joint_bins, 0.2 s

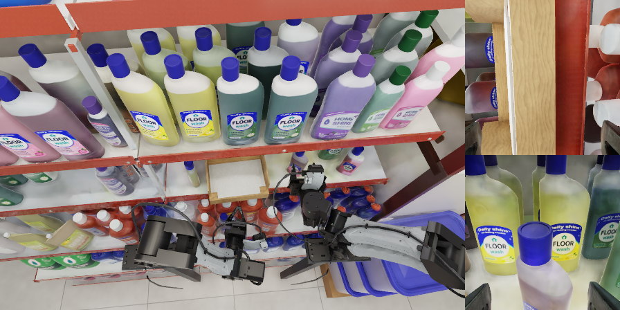R joints 58 49 5 31 59 10, 240 -199 159, 99 -3 -12, -3 -100 2, 65. L joints -101 109 44 -25 -76 -4, 109 19 63, 95 -19 -23, -24 -2 -97, 81. Camera -136 41 959, 48 -1 -88, -3 -100 -1

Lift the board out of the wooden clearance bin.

128 128 128 128 128 128 170 130 133 128 138 127 137 209
